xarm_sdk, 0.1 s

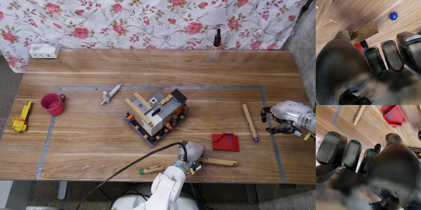R 468 -383 272, -3 26 -97, -99 -11 0, 21, tips 2 -156 237, 3 -184 238, 9 -150 145, 31 -152 139, 49 -153 126. L 406 -189 46, -1 -37 -93, 100 -5 0, 15, tips -30 159 223, -30 185 222, -17 159 128, 3 163 122, 21 171 111. Camera 109 -12 1041, 49 1 -87, 2 -100 0
right.set_servo_cartesian([468.4, -382.8, 272.2, -180.0, 15.2, -83.6])
right.set_gripper_position(187)
right.move_thumb(2.3, -155.6, 237.3)
right.move_index(3.5, -184.2, 237.8)
right.move_middle(9.0, -149.7, 144.8)
right.move_ring(30.6, -152.3, 138.6)
right.move_little(49.4, -152.6, 125.9)
left.set_servo_cartesian([405.6, -188.6, 45.6, 179.8, 21.9, 87.1])
left.set_gripper_position(133)
left.move_thumb(-29.9, 159.0, 222.6)
left.move_index(-30.1, 185.2, 221.5)
left.move_middle(-17.0, 158.7, 127.9)
left.move_ring(3.1, 162.6, 122.2)
left.move_little(20.6, 170.9, 110.8)

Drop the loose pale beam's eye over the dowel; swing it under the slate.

right.set_servo_cartesian([468.5, -382.8, 272.2, -179.9, 15.2, -83.6])
right.set_gripper_position(208)
right.move_thumb(2.5, -156.3, 237.1)
right.move_index(3.6, -183.5, 237.6)
right.move_middle(9.1, -149.6, 145.0)
left.set_servo_cartesian([406.6, -187.8, 48.1, 179.5, 22.0, 86.9])
left.set_gripper_position(0)
left.move_index(-30.1, 185.1, 221.5)
